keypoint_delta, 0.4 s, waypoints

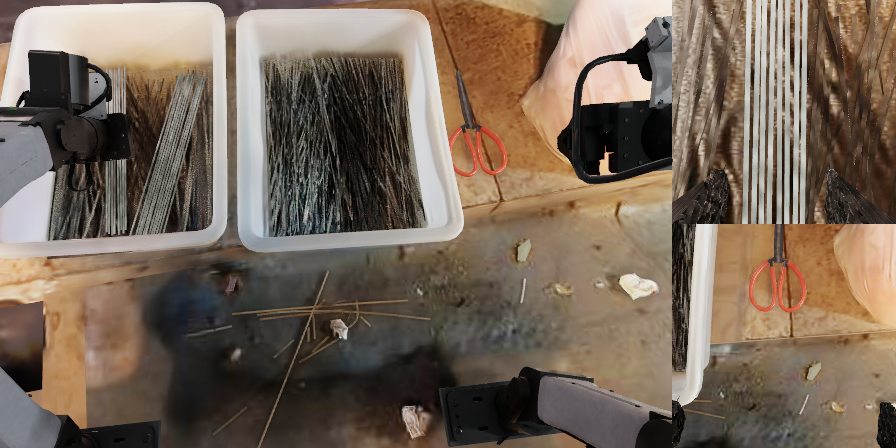R 326 440 265, -5 89 46, 99 0 11, 94. L -321 698 388, -7 88 47, 99 0 15, 48. Camera 743, 6 94 34, 100 -6 0

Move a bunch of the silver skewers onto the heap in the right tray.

L499512501495499502505499504
